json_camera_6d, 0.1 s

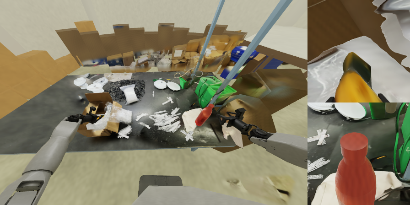R 512 87 635, -20 -46 87, 98 -17 13, 84. L -524 142 823, 28 6 96, 91 31 -28, 35. Base. Camera 863, -2 -66 -75
{"right": {"position": [0.512, 0.087, 0.635], "rotation": [-0.089, -0.871, -0.482, 0.976, -0.174, 0.134], "gripper": 0.084}, "left": {"position": [-0.524, 0.142, 0.823], "rotation": [0.318, -0.948, -0.031, 0.906, 0.314, -0.284], "gripper": 0.035}, "base": [0.000, 0.000, 0.000]}

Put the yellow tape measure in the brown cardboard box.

{"right": {"position": [0.512, 0.087, 0.635], "rotation": [-0.089, -0.871, -0.483, 0.976, -0.174, 0.134], "gripper": 0.085}, "left": {"position": [-0.523, 0.142, 0.823], "rotation": [0.320, -0.947, -0.034, 0.905, 0.316, -0.284], "gripper": 0.000}, "base": [0.000, 0.000, 0.000]}
